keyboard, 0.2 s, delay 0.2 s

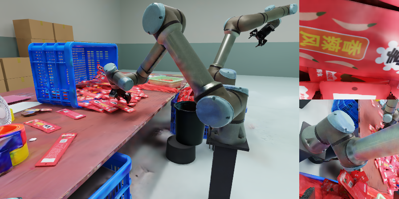R 862 -55 1545, -75 57 -33, -65 -72 24, 88. L -181 356 1188, 13 81 58, -92 -11 37, 67. Camera 790, 0 28 96, 100 0 0

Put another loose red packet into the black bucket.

R> x1 L> d9 r31 s2 k1 x38
